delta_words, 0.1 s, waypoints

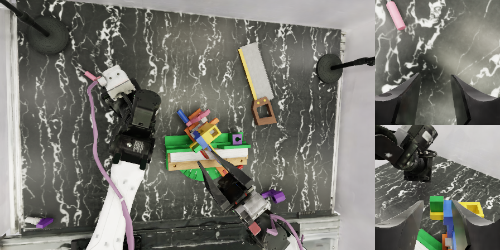R 142 495 -122, -61 -12 79, 79 -1 61, 39. L -69 660 50, -35 66 66, 88 -2 48, 40. Camera 723, 18 98 -7, 98 -18 0

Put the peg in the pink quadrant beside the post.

R down 1 tipright 1 open 1 L left 43 down 5 away 18 tipaway 5 ccw 17 tipleft 5 open 1
